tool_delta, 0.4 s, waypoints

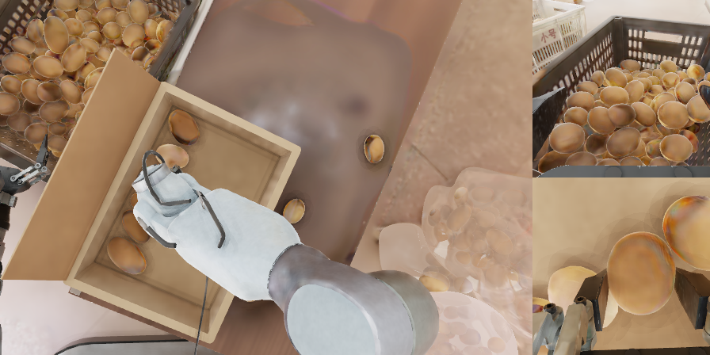R -110 967 12, -17 97 14, -83 -7 -55, 51. L -362 898 106, 16 27 95, 99 0 -17, 101. Camera 1000, 12 99 2, 99 -12 0

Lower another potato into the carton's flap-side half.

R498501505499499500515
